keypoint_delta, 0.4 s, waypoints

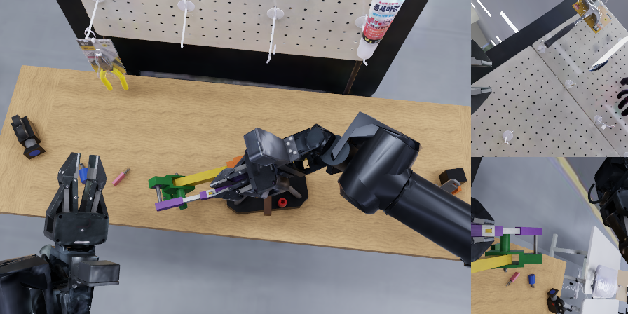R -25 819 254, -81 55 -18, -22 0 98, 13. L -234 687 255, 11 -33 94, 79 60 12, 23. Camera 1164, 0 93 36, 100 0 0

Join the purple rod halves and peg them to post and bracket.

R509492502497501513503501487 L500500500503503501496497500
